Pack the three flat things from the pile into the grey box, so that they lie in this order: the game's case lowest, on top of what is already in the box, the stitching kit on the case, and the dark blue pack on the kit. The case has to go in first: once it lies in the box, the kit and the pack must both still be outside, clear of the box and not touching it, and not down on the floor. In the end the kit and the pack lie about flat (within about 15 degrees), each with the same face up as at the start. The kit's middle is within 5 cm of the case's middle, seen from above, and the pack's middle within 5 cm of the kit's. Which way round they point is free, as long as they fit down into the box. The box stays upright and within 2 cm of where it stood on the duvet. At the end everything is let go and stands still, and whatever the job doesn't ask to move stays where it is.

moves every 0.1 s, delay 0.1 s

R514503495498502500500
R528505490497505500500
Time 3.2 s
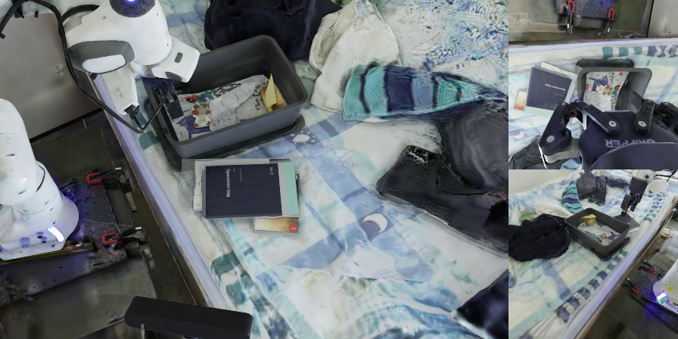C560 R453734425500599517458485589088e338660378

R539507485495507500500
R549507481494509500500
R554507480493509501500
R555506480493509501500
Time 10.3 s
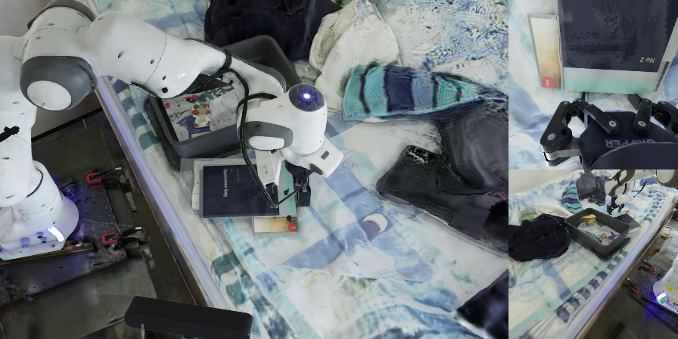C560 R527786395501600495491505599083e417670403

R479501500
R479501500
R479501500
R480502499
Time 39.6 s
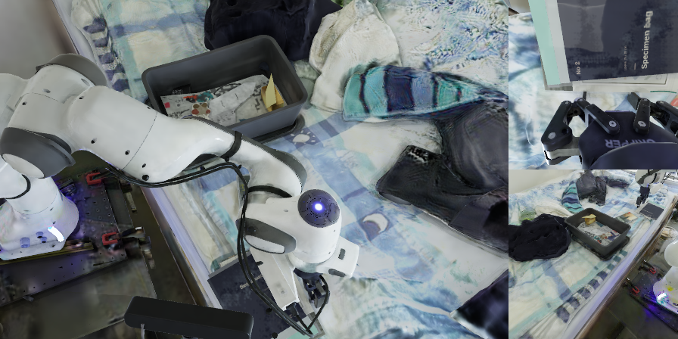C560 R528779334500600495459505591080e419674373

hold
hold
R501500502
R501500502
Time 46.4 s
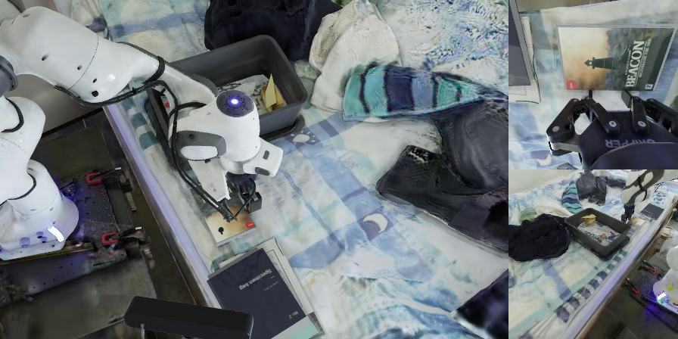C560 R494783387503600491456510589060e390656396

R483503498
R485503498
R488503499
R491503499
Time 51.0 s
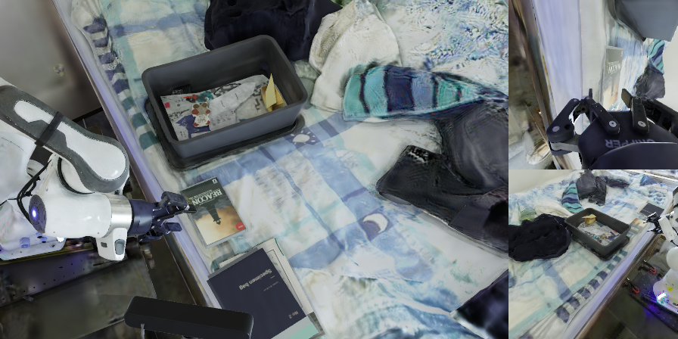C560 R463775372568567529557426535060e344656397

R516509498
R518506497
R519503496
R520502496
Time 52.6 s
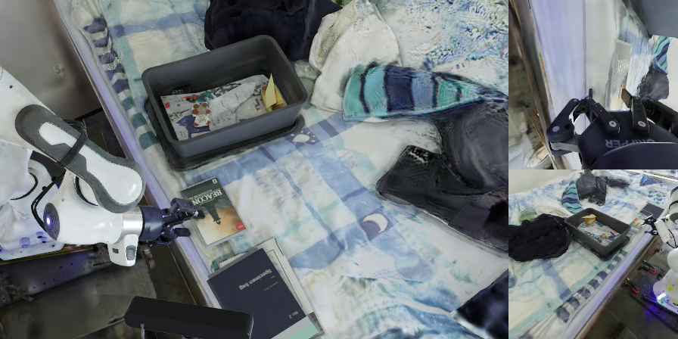C560 R467781372568567530557426535060e356653393

R498499501
R499498501
R499498501
R499498501
R499498501
R499498501
R499498501
R499498501
R499498501
R498498501
R498499501
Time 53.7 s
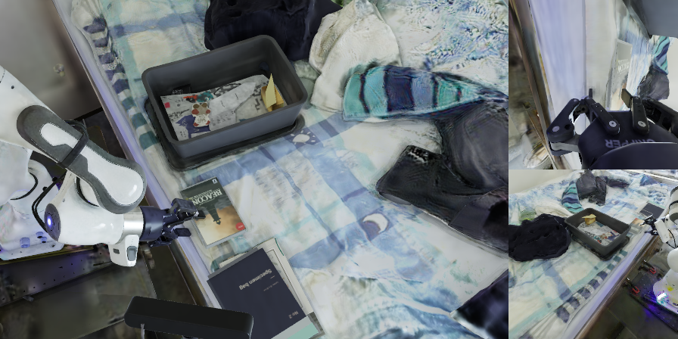C560 R467781372568567530557426535060e356653392

R498500501
R498501501
R498501500
hold
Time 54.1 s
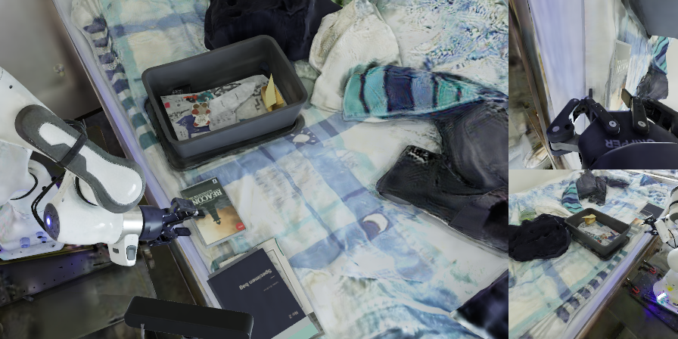C560 R467780372568567530557426535060e356653393

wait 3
R507501503
R515502506
R522503509500499501500
R528504511
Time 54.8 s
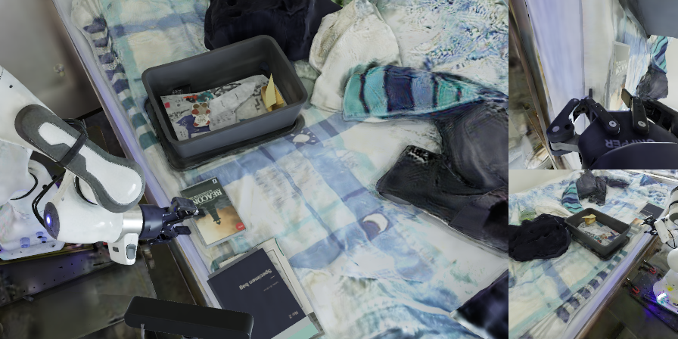C560 R468780374569566530557425534060e357653393

R522503505498498502492
R513503500498498502492
R506500495498499502479
R501496494498499502484
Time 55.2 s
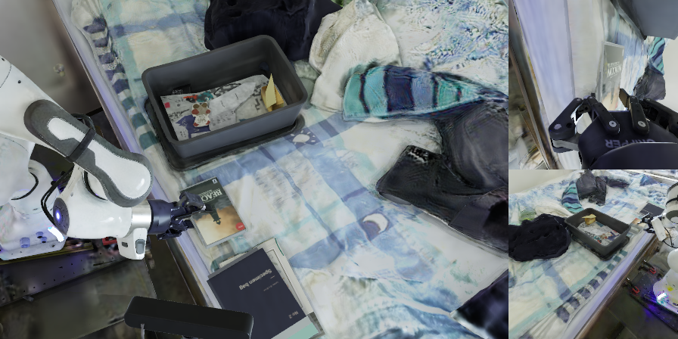C560 R472779375569565531556425534050e358653393

R501490494498499502470
R501485493499500502479
R504480494499501501464
R507477496498501501471
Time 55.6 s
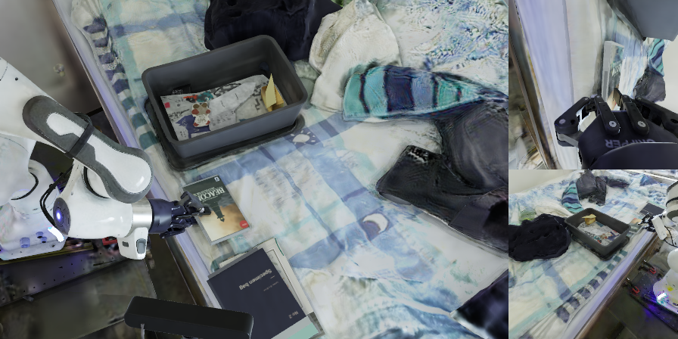C560 R472776375568566532556425535022e356653393

R510477499498501501479
R511479501497501502482
R511471502499501504485
R511462503500501506488
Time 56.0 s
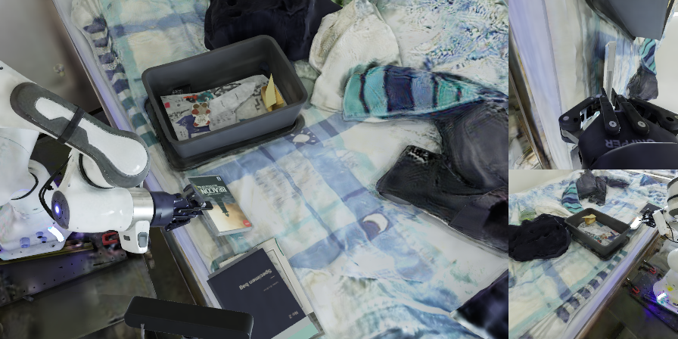C560 R475769377569565533555424534012e350655394

R512451504502501507489
R514441504503502505490
R510454504503501503490
R506471502
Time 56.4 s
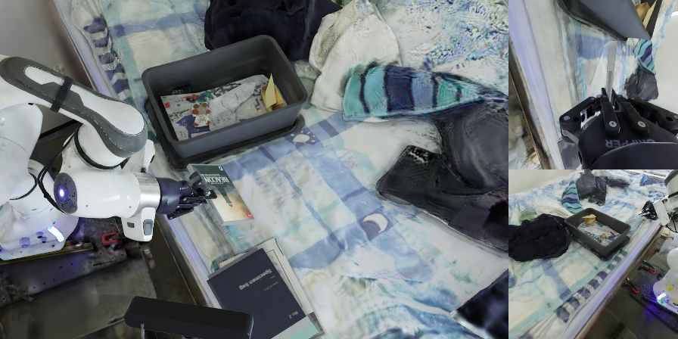C560 R478754378565568534560427533011e342657398

R502489501
R502498500
R502501501
R502501501
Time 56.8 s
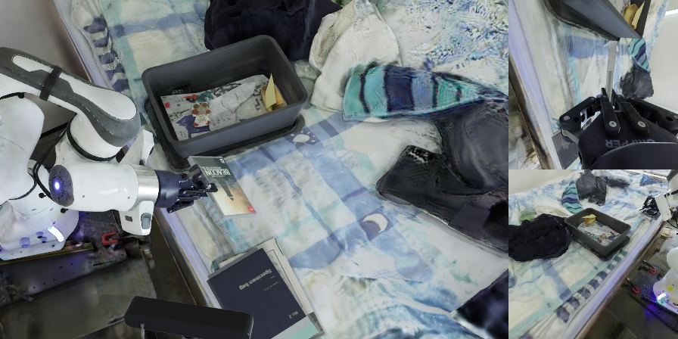C560 R478751378566567534560426531011e339658399

R503501500
R503500499
R504500499
R504500499
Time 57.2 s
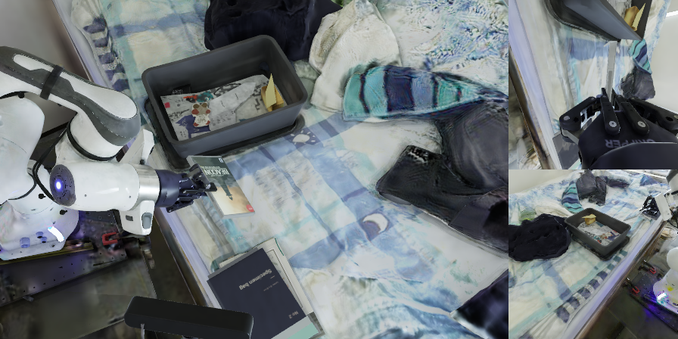C560 R478751379564568534560427532011e339658400

R503500499
R502500499
hold
hold
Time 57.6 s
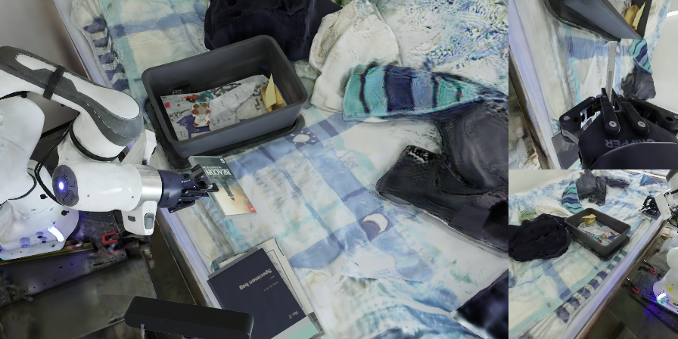C560 R479751378564569535561427532011e341657400

hold
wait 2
R499485518499502501490
R498471535499504502490
R498457551498506502490
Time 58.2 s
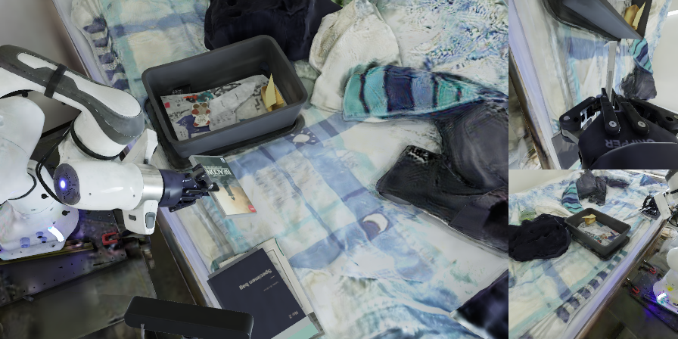C560 R480750381563570534563429531011e339658402

R496448558498507501490
R493453554498507499490
R491462548498506499490
R490470542499506499490
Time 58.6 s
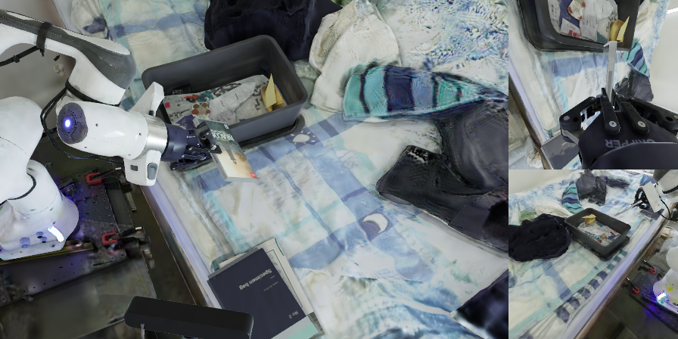C560 R480737400563572529566431529011e330663409

R491482526499504500490
R492488527500503500490
R494491531
R495492540
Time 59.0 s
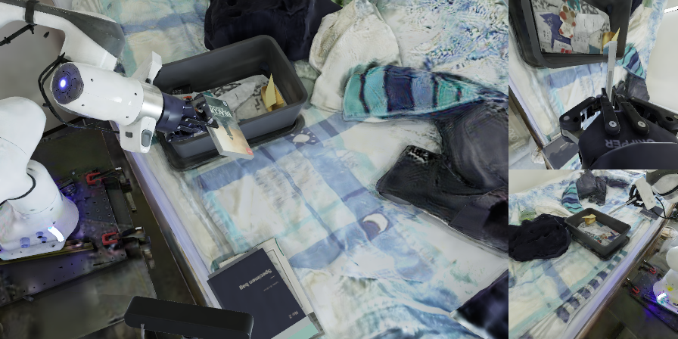C560 R479733408563573527568432528011e324668413

R496493532
R496493536
R497495540501500497490
R497496548501500497490
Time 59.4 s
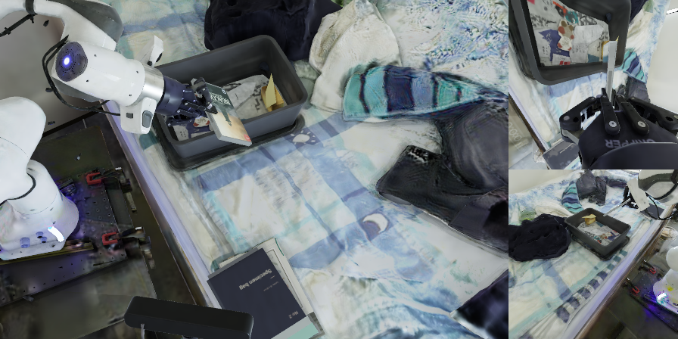C560 R478733418562575526569433528011e322670416

R498495538502500496490e491508504
R499495538502501496490
R500494538502501495490
R501495543501502495490
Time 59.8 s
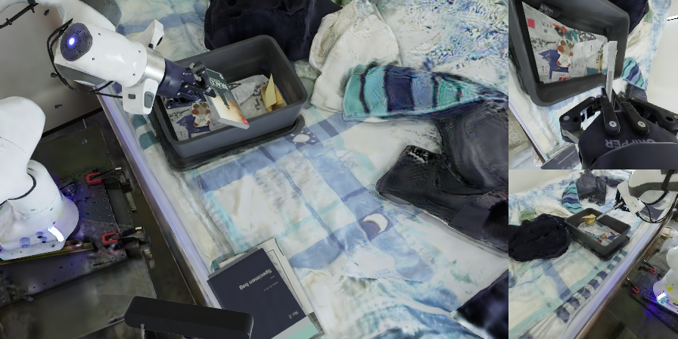C560 R477734431560575526569434529011e321671418

R501494534501502495490
R501498535502501495490
R501502537502501496490
R502506542503501496490
